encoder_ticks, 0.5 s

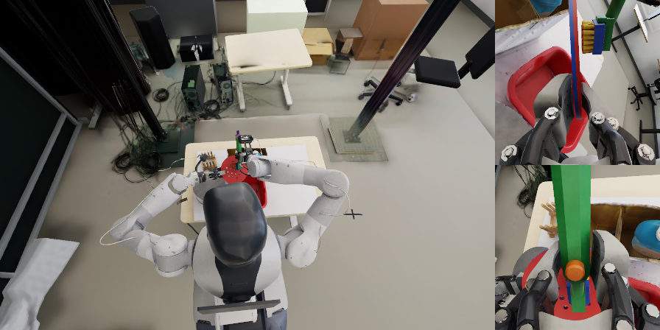R joints 39 -57 -36 -113 69 35 -6, 515 -28 300, 73 40 -55, 24 -91 -34, 28. L joints 49 -33 -34 -107 -27 -10 -30, 435 60 232, 31 -92 -25, -50 -37 78, 7. Camera -118 -34 1294, 48 -3 -87, -7 -100 0
2488,1400,1643,757,2837,2449,1978,28,2604,1672,1663,829,1740,1929,1707,7

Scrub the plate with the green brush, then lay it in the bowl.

2454,1382,1665,724,2867,2470,1909,0,2604,1672,1663,832,1741,1928,1706,0
